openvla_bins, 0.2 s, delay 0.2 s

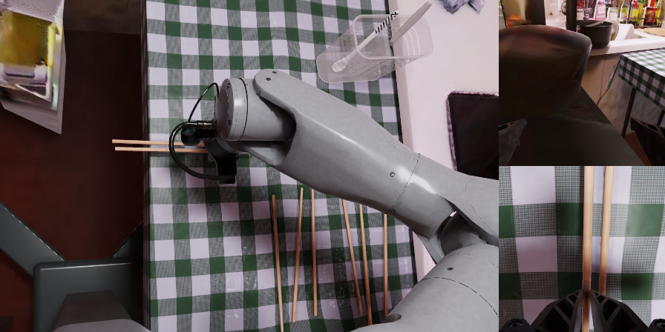R -65 -27 862, -31 15 94, -4 -99 15, 5. L -582 18 527, 20 -83 53, 91 36 21, 83. Camera 857, 31 -15 -94

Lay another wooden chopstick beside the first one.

126 128 133 128 128 128 0 128 128 128 128 128 128 255
